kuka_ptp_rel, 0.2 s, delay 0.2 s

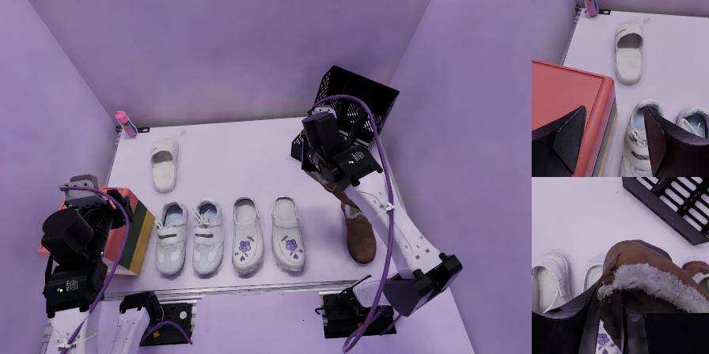R joints 25 82 94 -54 15 21, 344 -172 301, 76 7 -64, 2 -100 -9, 15. L joints 7 34 53 -32 -1 0, 243 336 310, 96 14 -24, 14 -99 0, 56. Camera -100 -49 924, 53 0 -85, -5 -100 -3

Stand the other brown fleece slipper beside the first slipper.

R: PTP_REL {A1 -1.19, A2 0.16, A3 -8.10, A4 4.77, A5 1.33, A6 9.92}
R: GRIP(0.0)
